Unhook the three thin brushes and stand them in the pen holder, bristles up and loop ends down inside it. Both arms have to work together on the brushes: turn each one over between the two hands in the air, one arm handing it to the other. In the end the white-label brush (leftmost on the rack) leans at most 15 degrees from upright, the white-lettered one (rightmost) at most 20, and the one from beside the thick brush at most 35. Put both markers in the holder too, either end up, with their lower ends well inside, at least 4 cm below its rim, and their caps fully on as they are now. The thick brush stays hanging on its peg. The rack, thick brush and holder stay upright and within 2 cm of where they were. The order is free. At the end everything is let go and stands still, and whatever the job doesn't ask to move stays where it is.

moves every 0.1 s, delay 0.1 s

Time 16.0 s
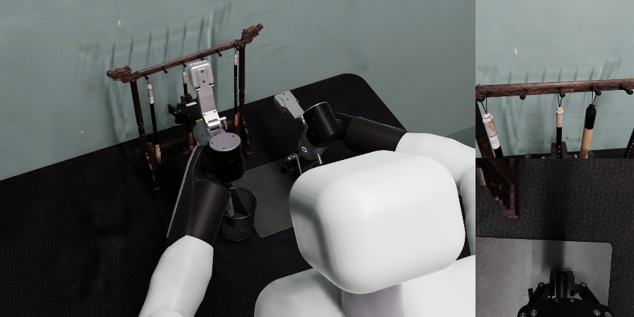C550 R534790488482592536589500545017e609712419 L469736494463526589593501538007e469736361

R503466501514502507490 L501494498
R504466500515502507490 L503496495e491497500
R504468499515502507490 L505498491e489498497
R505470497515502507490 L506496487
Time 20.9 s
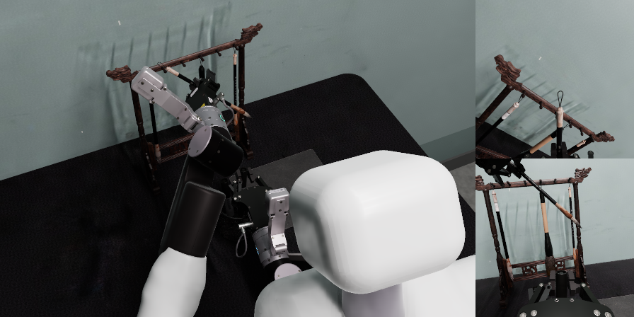C550 R502758459469482594594510533017e598750382 L477708478479527594563430534007e467740356

R498510499e494505488 L501493495504499488494
R499508499e496505487 L502494495504499487494
R501506500499501500514 L503494495504499488494e498501497
R500503501500501499507 L502495495503499488494e494500497
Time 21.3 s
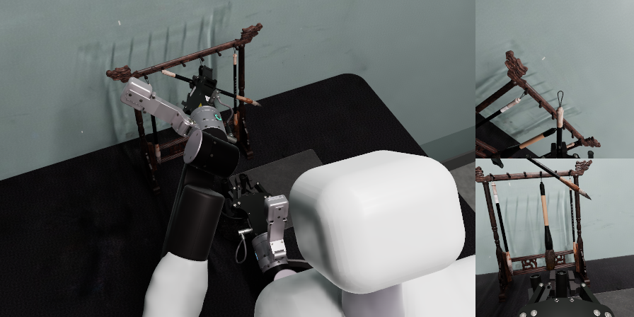C550 R502761458469482593594510533018e597751379 L478706476482524595548418530007e468741355

R501493495 L501495495503499489494
R504487490 L501494495504499489494
R504476488497498504500e514503486 L502497496504500488494
R504470489494497508500e515503484 L502497496503500488494e496502496
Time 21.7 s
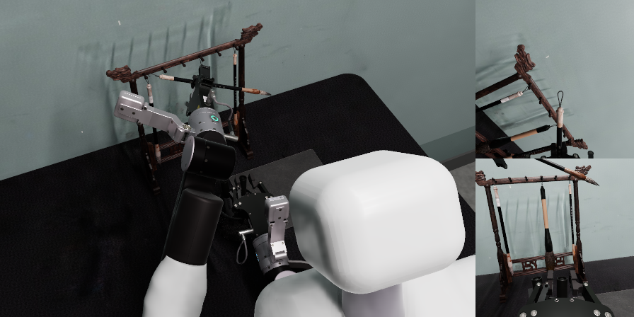C550 R502756455468483593593511534024e599752377 L478704474485522596535410526007e468742354

R505477493496498507500 L501499497502499493494e489498498
R502479500494497509500 L500497497502499494494
R500476506490495513500 L502496496503500490494
R500467507489494516513 L501495495504499488494
